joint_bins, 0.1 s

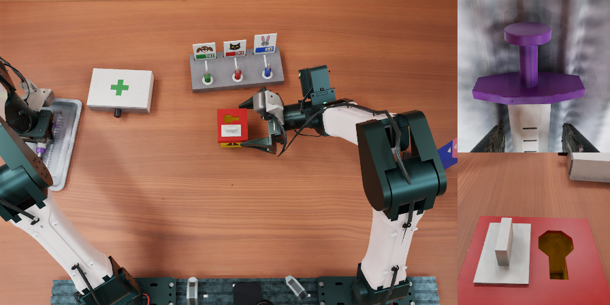R joints 14 123 65 -3 -66 -58, 368 -4 58, -2 94 -34, 100 2 0, 94. L joints 31 132 103 -65 -3 37, 354 479 18, -9 -1 -100, -9 -100 2, 37. Camera 22 29 897, 32 1 -95, -1 -100 -1

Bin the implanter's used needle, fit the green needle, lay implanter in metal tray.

128 128 128 128 128 128 246 128 128 128 128 128 128 89
